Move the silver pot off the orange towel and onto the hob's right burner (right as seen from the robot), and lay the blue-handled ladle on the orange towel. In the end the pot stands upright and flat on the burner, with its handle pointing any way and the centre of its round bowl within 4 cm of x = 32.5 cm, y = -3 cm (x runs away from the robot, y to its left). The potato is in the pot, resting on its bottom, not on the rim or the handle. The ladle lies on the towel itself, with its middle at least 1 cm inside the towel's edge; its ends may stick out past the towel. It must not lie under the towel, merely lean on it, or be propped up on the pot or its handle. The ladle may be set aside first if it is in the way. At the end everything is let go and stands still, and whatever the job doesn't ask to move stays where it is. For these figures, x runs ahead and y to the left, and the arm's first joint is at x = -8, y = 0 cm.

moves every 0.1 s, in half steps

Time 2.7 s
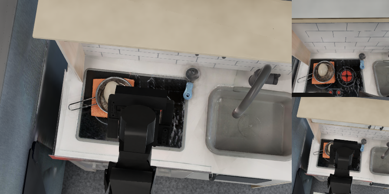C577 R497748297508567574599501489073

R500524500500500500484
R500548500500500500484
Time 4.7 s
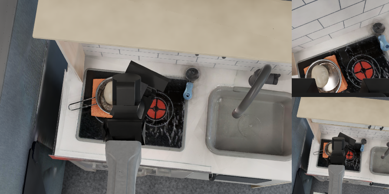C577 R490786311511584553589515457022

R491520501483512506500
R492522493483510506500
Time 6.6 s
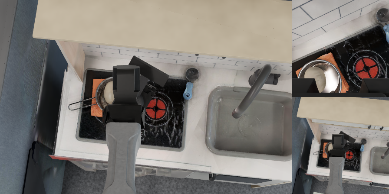C577 R489794312511590542586512451022

R507514528509498499500
R505510526509498499500
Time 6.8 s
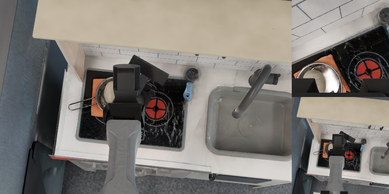C577 R489796313511590543586513451022

R505510521509500499500
R504516517506500500500
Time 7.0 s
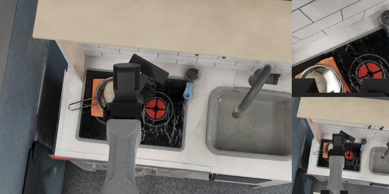C577 R489796315511589544586513452022

R504520512
R505520508
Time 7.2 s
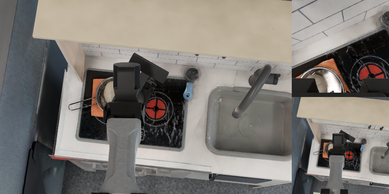C577 R489797316511589545586514452022

R504522506
R503526503
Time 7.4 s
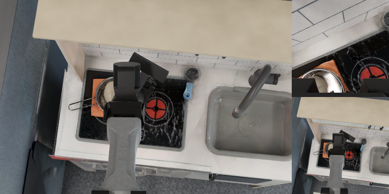C577 R489798316511588545586514452022

R503522499
R503520497
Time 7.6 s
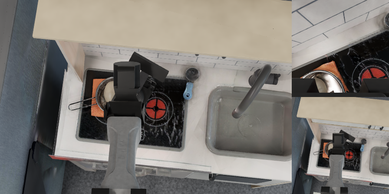C577 R489799317511588546586514452022

R503516493
R502514494
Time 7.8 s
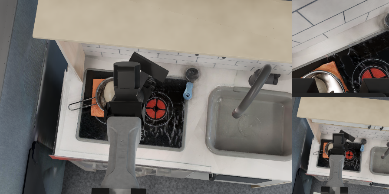C577 R489799317511588546586514452022

R503514493
R503514493
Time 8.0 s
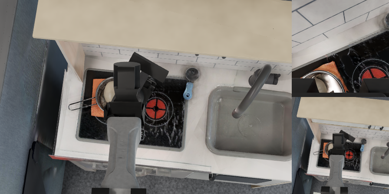C577 R489800317511588546586514452022

R503512493
R502508494
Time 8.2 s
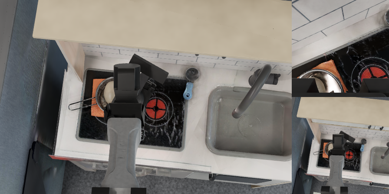C577 R489801316511588545586514452022

hold
hold
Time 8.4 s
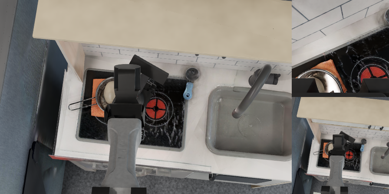C577 R489801316511588545586514452022

hold
hold
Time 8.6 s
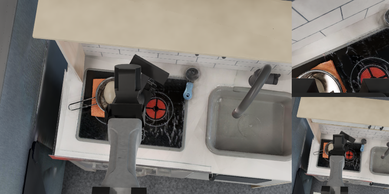C577 R490801316511588546586514451022

hold
hold
R500500500500498500478
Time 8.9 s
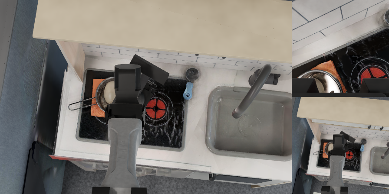C577 R490801316511588546586514452016

R500500500500498500478
R500500500500498500491
